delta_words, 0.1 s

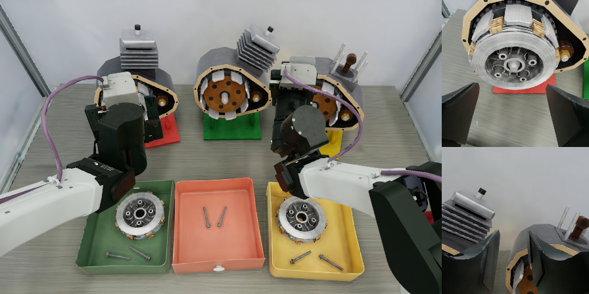R 158 433 534, 15 -34 93, 98 -10 -19, 32. L -204 525 470, -26 23 94, 96 2 27, 84. Camera 709, 0 80 60, 100 0 0

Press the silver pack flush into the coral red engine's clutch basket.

R right 0 open 1 L right 3 up 2 away 7 tipaway 1 cw 1 tipright 1 open 1
